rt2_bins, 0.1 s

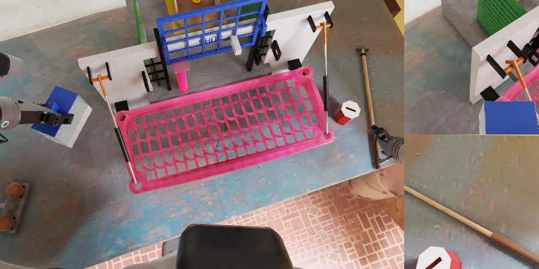R 370 -464 142, 38 -21 -90, -81 -54 -22, 64. L 342 346 371, 36 -13 -92, -34 -94 1, 56. Camera 117 27 992, 29 1 -96, 3 -100 0

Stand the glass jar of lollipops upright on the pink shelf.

0 140 137 123 119 136 158 0 123 109 132 128 128 101 194
